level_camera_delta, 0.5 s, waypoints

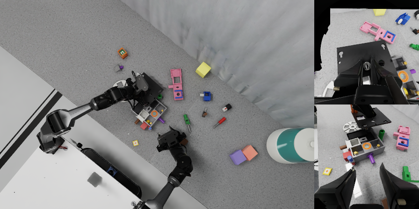R 52 1417 102, -36 64 68, 88 -1 48, 53. L -45 1401 305, 54 77 33, 54 -2 -84, 18. Camera 1503, 1 99 16, 100 -1 0

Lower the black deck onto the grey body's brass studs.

R500500500500500500499 L512524409504498497482
